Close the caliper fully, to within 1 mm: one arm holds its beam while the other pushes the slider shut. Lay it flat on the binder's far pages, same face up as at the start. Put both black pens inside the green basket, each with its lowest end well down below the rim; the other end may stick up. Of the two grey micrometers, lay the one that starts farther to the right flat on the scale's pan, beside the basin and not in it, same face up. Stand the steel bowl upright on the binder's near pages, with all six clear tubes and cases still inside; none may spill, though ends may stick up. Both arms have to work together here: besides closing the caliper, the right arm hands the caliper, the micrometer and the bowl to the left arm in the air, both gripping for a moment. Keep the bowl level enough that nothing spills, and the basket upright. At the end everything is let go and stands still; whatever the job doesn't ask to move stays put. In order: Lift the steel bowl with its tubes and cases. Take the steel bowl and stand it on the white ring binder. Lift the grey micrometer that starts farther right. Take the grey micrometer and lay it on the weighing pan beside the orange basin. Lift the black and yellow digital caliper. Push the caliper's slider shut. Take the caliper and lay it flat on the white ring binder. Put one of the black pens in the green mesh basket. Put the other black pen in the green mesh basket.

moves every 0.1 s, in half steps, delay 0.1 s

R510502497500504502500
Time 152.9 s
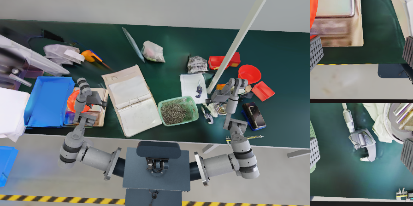C563 R614791392499600503600501497082e624763343 L404781380500600498600500493082e383760353

R524508493498508502500 L498498502
R551516487499520510492 L496498502
R577522484499534516492
R599530479501546520483
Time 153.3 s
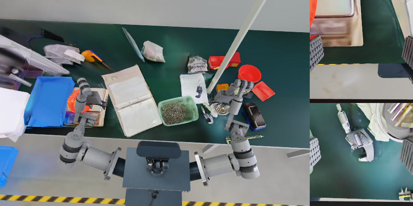C563 R621792391493600504599508487078e628765340 L404781379500600498600500493082e383760353

R607532479503554526490
R603536479505554526491
R599540481507552522500
R585548484507542518500e535526440
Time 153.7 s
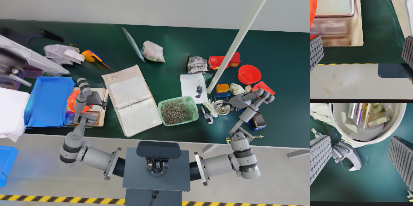C563 R643798389478596515583526452062e635769332 L404781379500600498600500493082e383760353

R569554486507532514500e535524438
R547546486502520508500
R522534491498508504500
R510520495
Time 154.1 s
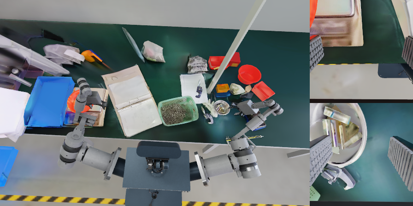C563 R656806388474593526568536437061e640773323 L404781379500600498600500493082e383760353

R504510494e515502483
R502506494e515500485
R504506492
R502506494
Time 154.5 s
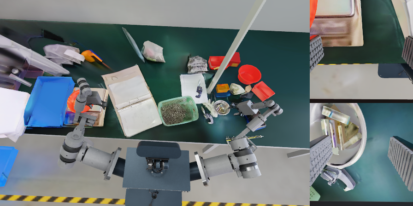C563 R655808388473593526568537437061e641773321 L404781379500600498600500493082e383760353

R502506494
R500504496
R500504496
R500502496
R502502496
R502504498
R500504498
R500504496
R502504496
R502502496
R500502496
R500504496
R502504498
R502504498
R500504496
R500502496
R502502496
R502504496
R500504496
R500504498
R502510498498500500488
R502516498498500500488
R502528502500500500473
R500536504500500500484e516506469
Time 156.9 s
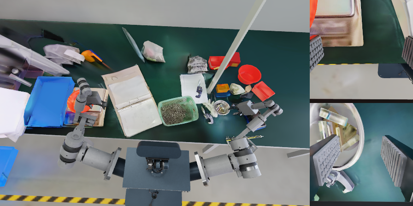C563 R656809389474593526568537437044e642774320 L404781379500600498600500493082e383760353

R494540502498500500487e518506467
R494544498
R492536500
R492530500
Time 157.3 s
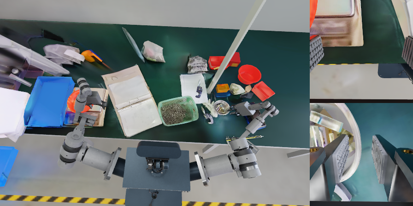C563 R655817391474593526568537437026e643775316 L404781379500600498600500493082e383760353

R496520500498498500483e511500485
R498510496498498500483e517498485
R504506494498500498479
R502506496498500500492
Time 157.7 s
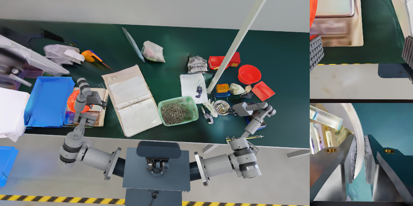C563 R653820391473593525568537437008e643776314 L404781379500600498600500493082e383760353

R502504496498500500492
R502504496500500500492
R500504496
R500504496
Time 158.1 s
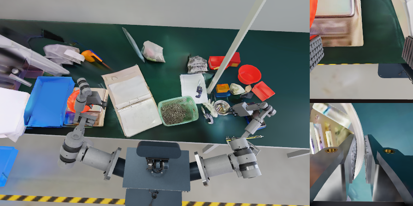C563 R653820391473593525568537437008e643776314 L404781379500600498600500493082e383760353

R502504496
R502504496
R502504496
hold
R500494498 L512496503
R500486498 L524494507
R494470496 L553490515500500496500e507480522
R486454495500498500492 L577486522500498492500e514472529
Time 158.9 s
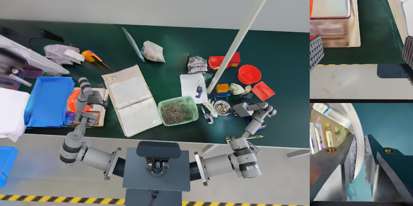C563 R653819390473593525568536437008e644775314 L408780381501600498600499493082e386759355

R470446494500492500492e516488507 L596480527500498492493
R454442492500486500492e514488509 L616476530499498488493
R436442493500480498492 L624474530501498486487e558470537
R416440496502476500492 L625474526501498486493e554468533
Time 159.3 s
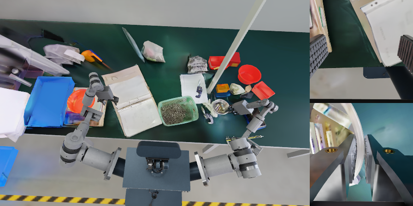C563 R645807388471593522573536442008e645773317 L430776386509600498600491496073e395754362

R408446505502472502492 L623476524499498488490
R405454513500472500492 L625476520499498486493
R407458517502474500492 L623476516501498486490
R411464517502474502492 L619478512501498488500
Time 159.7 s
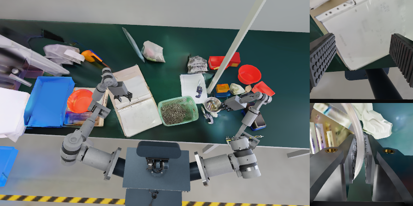C563 R626796389468593517583536458008e641770326 L456771391519598498598481498059e409749367

R407470515500474502492 L625480510499498488495
R401470515502474500492 L629480507499498486500
R398476511502472500492 L628480503501498486500
R396478511500472502492 L630480499501498486500
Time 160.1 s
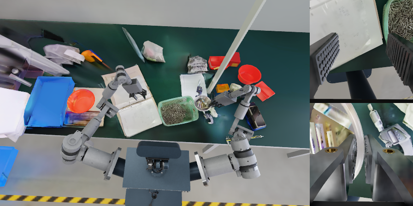C563 R606790392465593511589537475008e632767335 L483766393529596499596471501053e423744368

R396482507500472502492 L630482495501498488500e550468503
R394484505500472502492 L630486493499498490500e546464504
R392490504500474500492 L610494496500498494500
R394496503500478500492 L598498495502500496500
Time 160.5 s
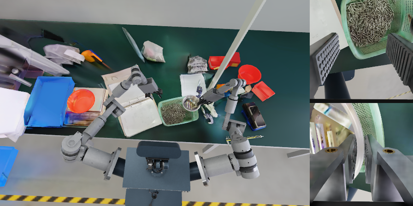C563 R584787393463593503592537493008e621764343 L511763393538593500593462503053e435738369

R408500505500484502492 L568504495
R426504504500490502492 L538504494e501476510
R448504503 L518502497e483476517
R466502502
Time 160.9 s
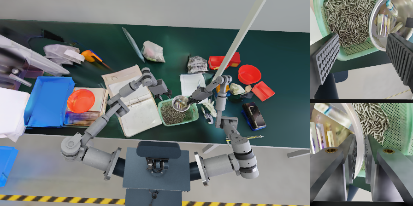C563 R566787394462592499592538503008e611763346 L524764391539592500592461502053e441734368

R484500501
R494500500
hold
hold
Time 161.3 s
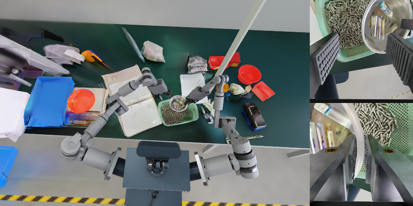C563 R563788394462592499592538503008e608763347 L524764392539592501592461502053e440733369

hold
L508518502500500498492
L516538501500500498492
L522560501500500500483
L528568501500500500491e492514496
L528570499500500502490e490508499
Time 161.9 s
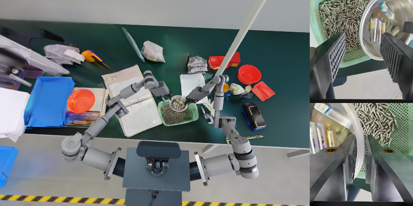C563 R563788394462592499592538503008e608763347 L528772392540592501592460502036e440737367

L518566505
L518552501
L516540499
L510524499500500500481e488492507
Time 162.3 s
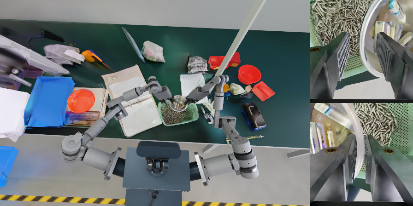C563 R563788394462592499592538503008e608763347 L533784393539592501592461503031e440739366

L504514498500500500481e483484515
L496508504502500502478
L498502502500502500492
L500500500500502500492
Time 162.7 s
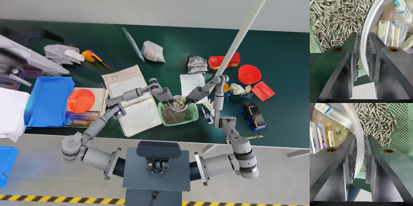C563 R563788394462592499592538502008e608763347 L534788393539592501592461504008e438738367

L500500500502502500492
hold
hold
hold
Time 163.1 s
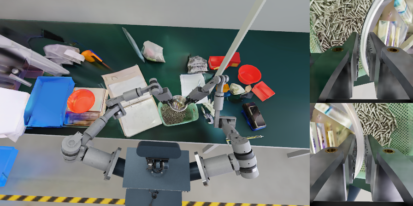C563 R563788394462592499592538503008e608763347 L534788393539592501592461504008e438738367

hold
hold
R500500500500498500514
R502500500500500500509
R502500500500500500508
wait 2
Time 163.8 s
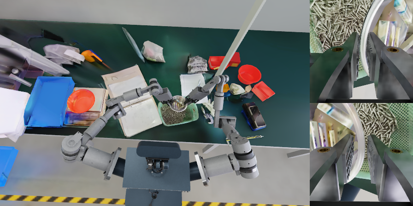C563 R563787394462592499592538504015e608762347 L534788393539592501592461502008e438738367

hold
R500500500500500498513
R500500500500500498513
R506484500500500500510
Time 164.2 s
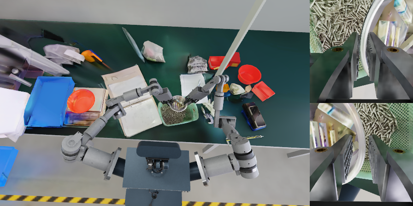C563 R563787394462592499592538504021e608762347 L534788393539592501592461502008e438738367

R512470499 Le489482513
R530460504500500498500 L486500499e473484517
R546456506502498496500 L466500498
R573488510503494486512 L437500491
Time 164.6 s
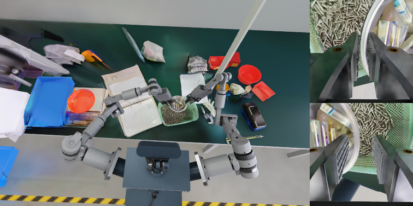C563 R568780394463593498593537505026e612758350 L531788392539592502592461502008e432737369

R593522513503490478512 L411500487
R595548513501488476523 L401504487
R591564513503488476517 L403506485498500498492
R589580509503488474518 L403508487
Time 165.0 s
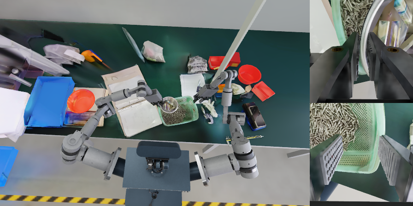C563 R585786397477597498596523514044e622756350 L514788389539592501592461502008e418742370

R588588507503486472510 L403508487
R574586504503488476507 L399514487
R560584505503492482500 L397516485
R538566502501494490500 L399524485500498498492
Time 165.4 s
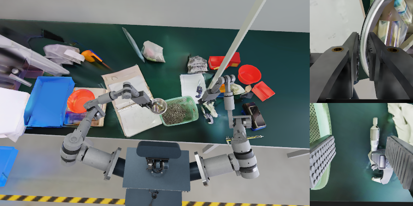C563 R601804400495600500597505523056e631759344 L493790386540592501592460502008e399747366

R524550497500498494500 L399528485
R512524497 L407536487
R502504500 L413542488
L429554488e441538441
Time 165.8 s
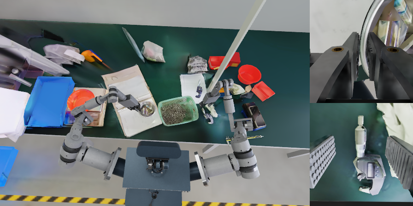C563 R606813400499600501597501525056e634762340 L473796383541591501591459503008e380753357

L443562491498500500493e457540440
L463554490
L478542493
L490522497
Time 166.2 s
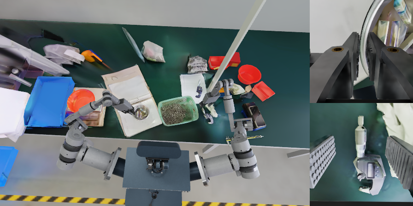C563 R606812400499600501597501525056e634762340 L463807381541591500591459503008e371759348

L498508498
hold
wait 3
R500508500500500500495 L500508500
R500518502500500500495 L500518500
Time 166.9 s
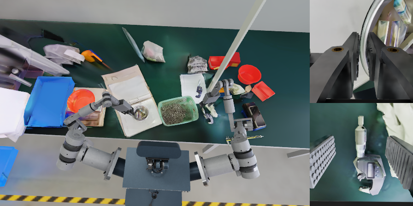C563 R606813400499600501597501525056e634762340 L462809381541591500591459503008e370760346

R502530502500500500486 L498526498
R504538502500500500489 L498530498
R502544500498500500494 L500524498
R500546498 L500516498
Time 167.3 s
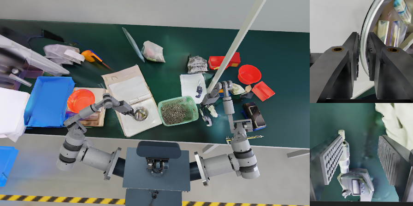C563 R607819401500600501597500524039e634763338 L462814382541591500591459503008e370761344

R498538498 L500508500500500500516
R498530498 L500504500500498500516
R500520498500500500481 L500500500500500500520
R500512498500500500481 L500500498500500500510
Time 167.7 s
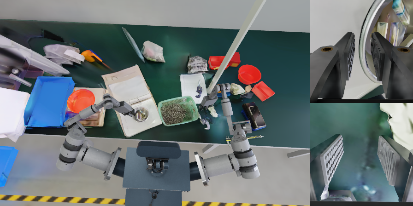C563 R607826401499600500597500524037e633766336 L462815382541591501591459503021e370762343

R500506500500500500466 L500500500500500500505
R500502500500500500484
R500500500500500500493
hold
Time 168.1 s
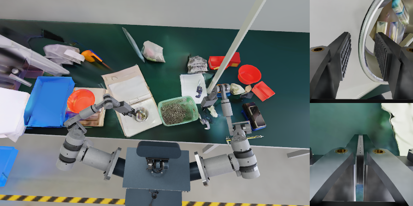C563 R607828401500600500597500524000e633766336 L462815382541591501591459503027e370762343

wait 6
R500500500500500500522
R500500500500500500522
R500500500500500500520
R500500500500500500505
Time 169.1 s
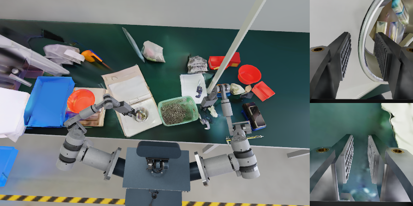C563 R607828401500600500597500524018e633766336 L462815382541591501591459503027e370762343

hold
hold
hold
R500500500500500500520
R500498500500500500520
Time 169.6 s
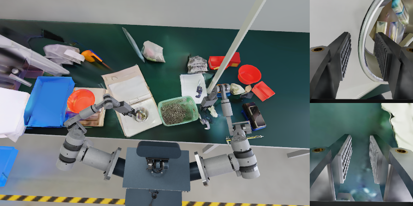C563 R607828401500600500597500524023e633766336 L462815382541591501591459503027e370762343

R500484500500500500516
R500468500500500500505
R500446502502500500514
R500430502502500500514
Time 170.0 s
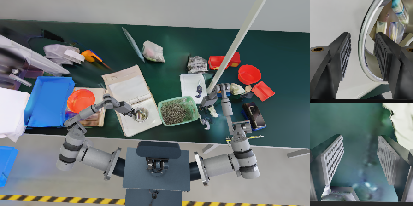C563 R606823400500600500597500525040e633765337 L462815382541591501591459503027e370762343

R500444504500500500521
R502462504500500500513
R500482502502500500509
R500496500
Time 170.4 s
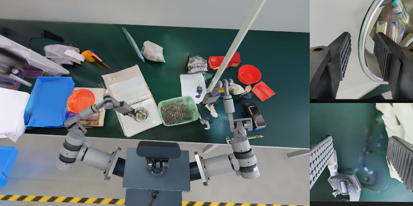C563 R606813400500600500597500525060e634762340 L462815382541591501591459503027e370762343

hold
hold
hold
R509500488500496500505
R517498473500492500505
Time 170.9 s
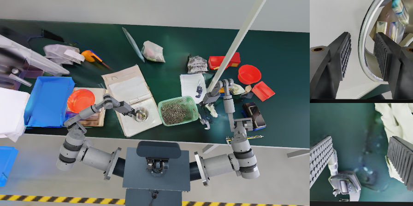C563 R606813400500600501597500525060e635762339 L462815382541591501591459503027e370762343

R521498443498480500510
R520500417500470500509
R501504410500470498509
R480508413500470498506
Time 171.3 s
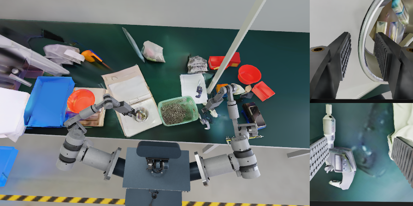C563 R610812386500600501591500541068e641765332 L462815382541591501591459503027e370762343

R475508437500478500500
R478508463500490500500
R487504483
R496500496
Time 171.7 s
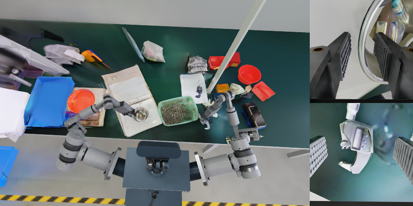C563 R605813375500600501585500553071e643769326 L462815382541591501591459503027e370762343

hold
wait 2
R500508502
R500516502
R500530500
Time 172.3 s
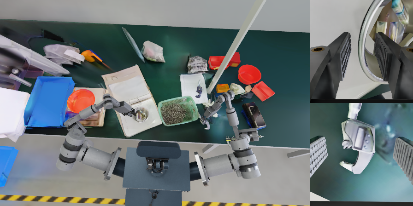C563 R605814375500600501585500553071e643769325 L462815382541591501591459503027e370762343

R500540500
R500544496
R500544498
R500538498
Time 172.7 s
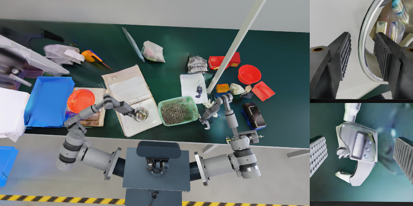C563 R605823375500600501585500553071e643771321 L462815382541591501591459503027e370762343

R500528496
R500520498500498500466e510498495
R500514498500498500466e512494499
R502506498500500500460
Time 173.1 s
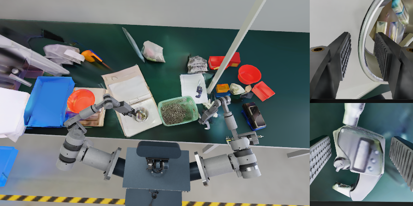C563 R604828375499600501584500554058e643772319 L462815382541591501591459503027e370762343

R502500500500500500460
R500500500500500500460
R500500500500500500460
hold
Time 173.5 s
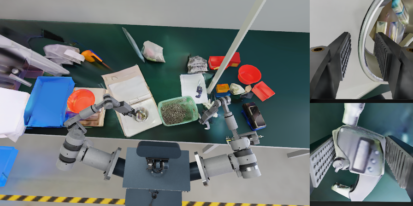C563 R604829375499600501584500554052e644772319 L462815382541591501591459503027e370762343

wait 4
R500490500 L494490498
R500478500 L488478499
R506458504 L486452505502502500500
R510440507 L488432507504504502500
R512426529 L517422517514520505500
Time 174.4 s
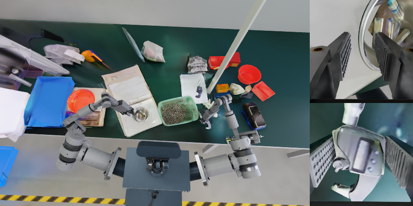C563 R605823374499600500584500554052e644770322 L460809381541591500591459501027e370759346

R511414550 L545418526523536511500
R493422564500482500490 L578420530531544510512e586458580
R476430575500466500490 L594428529536550508512e598462569
R463444564502454500490 L607436521538554504516
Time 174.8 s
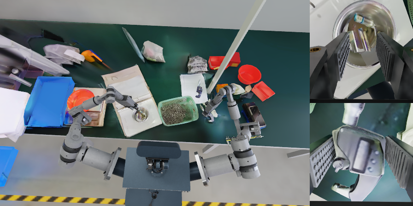C563 R604805387500600499577501564052e643759337 L473790387535593509588470464037e383749361

R455452556502444500490 L609440516540556502510
R444462547500438500490 L611444508538554498511
R436462541500434500490 L612448502538554494507
R432468532502436500490 L612452494535552488505e550498507
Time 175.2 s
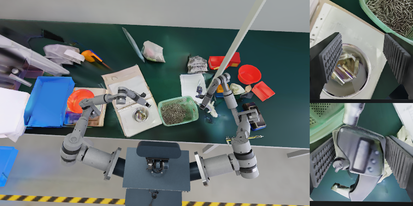C563 R595798396500600499545500589052e638749349 L494780389541589519568484428048e397743369

R431474524502440500490 L610460488533550484500e542510498
R427478514500438500490 L607468484525542485500
R420480508500436500490 L601478483519532487500
R414484506500434500490 L575488488512518493500
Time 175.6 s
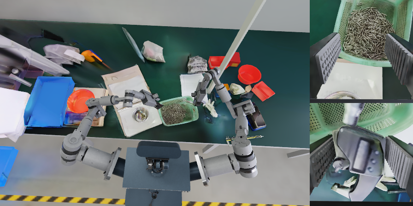C563 R578792400500600500492500600052e628740358 L520771387559578521535498406050e407743370

R416490502500434500490 L544500492502506500500
R420498500500442500490 L524500497
R424504502500452500490 L506500500e508510496
R440506503500468500490 Le504510494
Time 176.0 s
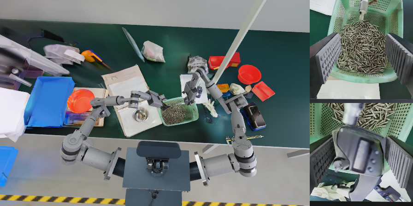C563 R563791401500600500453500588052e618736362 L526771386560577520532499405050e413742370

R456508500500484500490
R478504499500492500490
R494500500
hold
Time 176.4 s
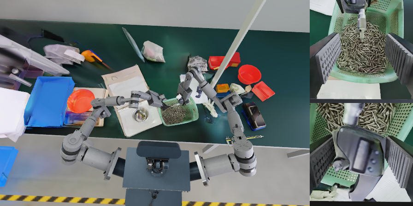C563 R554793401500600500442500582052e611735364 L526771386560577520532500405050e413743369

hold
hold
L514514503500498500500
L528530509500496500500
L541546510500494500491
